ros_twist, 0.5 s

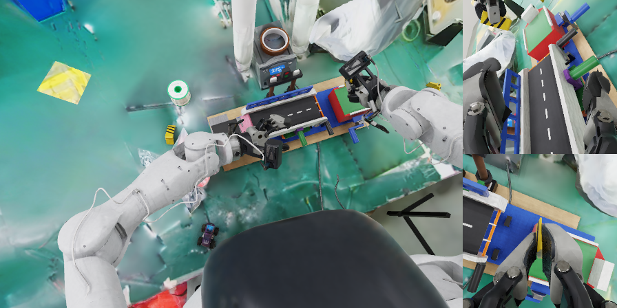R 493 -392 206, 70 17 -69, 39 -90 18, 4. L 398 -183 194, 5 -97 -22, -71 12 -70, 70. Camera 193 25 1044, 21 -5 -98, -25 -97 0

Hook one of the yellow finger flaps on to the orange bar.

right_twist: {linear: {x: -0.011, y: 0.066, z: -0.038}, angular: {x: 0.46, y: -0.26, z: -0.46}}
right_gripper: {position: 0.000}
left_twist: {linear: {x: 0.000, y: 0.000, z: 0.000}, angular: {x: 0.00, y: 0.00, z: 0.00}}
left_gripper: {position: 0.070}
